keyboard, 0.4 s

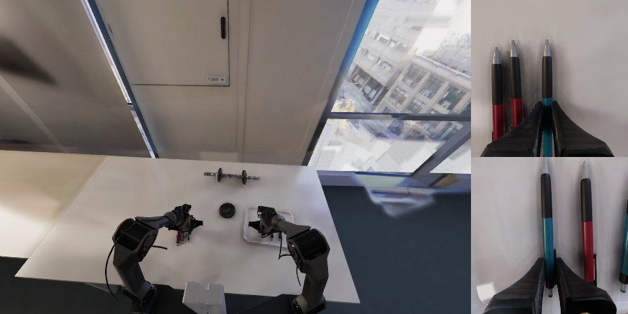R 157 935 395, 4 99 14, 98 -1 -20, 13. L -237 939 407, -4 98 20, 99 1 16, 9. Camera 952, 1 71 71, 100 -1 0

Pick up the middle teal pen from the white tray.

R> a1 f1 s1 x13 L> r1 w1 e1 z13
